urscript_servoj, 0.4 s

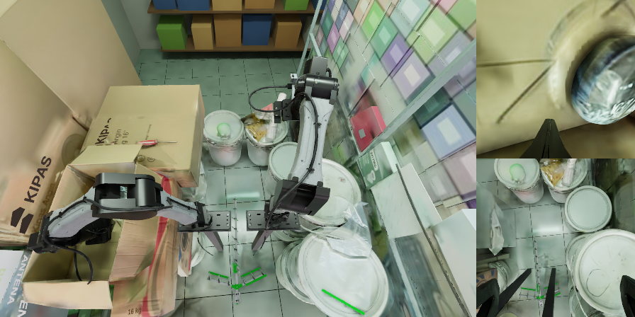R joints -13 78 98 -84 -5 -12, 275 -184 455, 45 -1 -89, 0 -100 1, 98. L joints 103 108 78 -64 21 9, -15 466 220, 37 1 -93, 92 8 37, 0. Camera -188 13 994, 49 -2 -87, -2 -100 1
servoj([-0.2354, 1.3579, 1.7151, -1.4718, -0.0946, -0.2148]) # right
rq_move(0) # right
servoj([1.7994, 1.8859, 1.3540, -1.1175, 0.3730, 0.1639]) # left
rq_move(255) # left

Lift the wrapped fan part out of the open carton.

servoj([1.8116, 1.9953, 1.2489, -0.9469, 0.4232, 0.2447]) # left
